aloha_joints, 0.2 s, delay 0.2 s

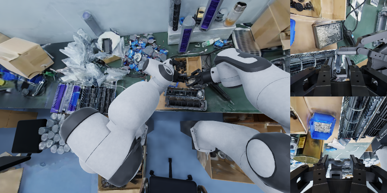R joints -8 -19 3 -163 62 119 -4, 327 -131 190, 1 77 -64, -100 1 0, 38. L joints 16 -14 -54 -150 -88 136 -13, 333 -102 203, 0 -71 -71, 0 -71 71, 23. Camera 47 31 939, 22 18 -96, 4 -98 -17
[0.278, -0.252, -0.940, -2.623, -1.535, 2.370, -0.229, 0.27, -0.139, -0.324, 0.056, -2.845, 1.080, 2.072, -0.068, 0.45]

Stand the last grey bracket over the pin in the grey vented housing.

[0.278, -0.252, -0.940, -2.623, -1.535, 2.370, -0.229, 0.26, -0.165, -0.199, -0.028, -2.795, 1.113, 1.926, -0.206, 0.00]
